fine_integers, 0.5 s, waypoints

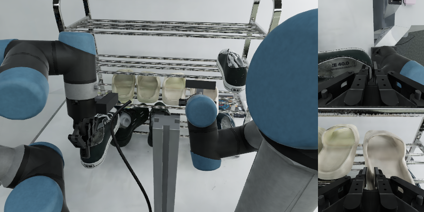R 429 -91 255, 88 -4 -48, -5 -100 0, 13. L 136 219 269, -26 2 -97, -97 1 26, 6. Camera -244 -20 693, 82 9 -57, 10 -99 0
42863,-9106,25547,26800,-601,15844,1340,13649,21885,26945,20764,-21090,-2935,586

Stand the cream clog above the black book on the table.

39828,-9036,25618,26746,-863,15902,0,13659,21868,26955,20758,-21102,-2952,7
